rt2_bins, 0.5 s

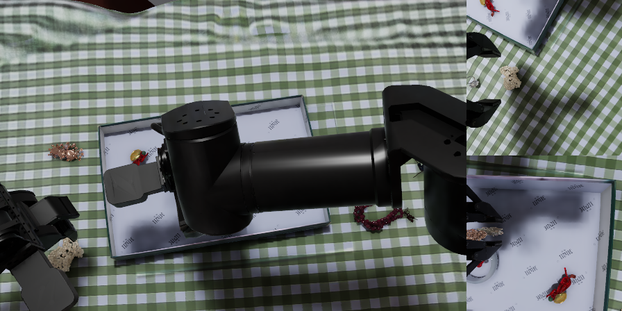R 368 55 31, 0 0 -100, 99 17 0, 24. L 290 281 99, -5 -4 -100, -56 83 0, 62. Camera 158 27 904, 30 -2 -95, -6 -100 0

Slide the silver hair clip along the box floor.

0 129 128 119 128 128 128 197 128 128 128 128 128 128 101
